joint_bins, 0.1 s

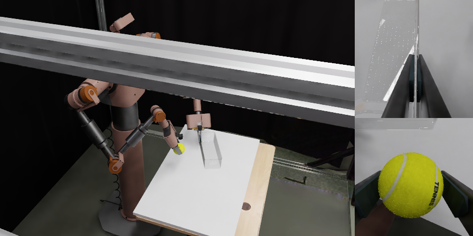R joints 121 -89 -126 -107 14 107 18, 375 -92 116, 38 17 -91, 41 -91 0, 65. L joints -103 -72 146 -109 -24 60 8, 446 95 56, 29 -58 -76, -91 -41 -3, 2. Camera 865 -1476 1328, -28 78 -56, 94 34 0

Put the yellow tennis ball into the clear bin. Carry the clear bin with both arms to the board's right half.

128 128 128 128 128 128 128 182 127 127 127 129 126 131 133 0
